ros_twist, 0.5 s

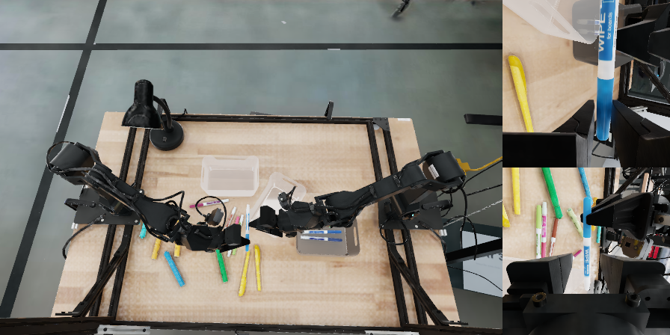R -95 12 162, 1 86 -51, -1 51 86, 33. L -140 44 152, 1 -86 -51, -2 -51 86, 10. Camera -321 27 1023, 43 0 -90, 2 -100 1

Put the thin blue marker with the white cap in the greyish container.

right_twist: {linear: {x: 0.001, y: 0.044, z: -0.024}, angular: {x: 0.00, y: 0.00, z: 0.00}}
right_gripper: {position: 0.029}
left_twist: {linear: {x: 0.001, y: -0.001, z: -0.003}, angular: {x: 0.01, y: 0.00, z: 0.00}}
left_gripper: {position: 0.000}
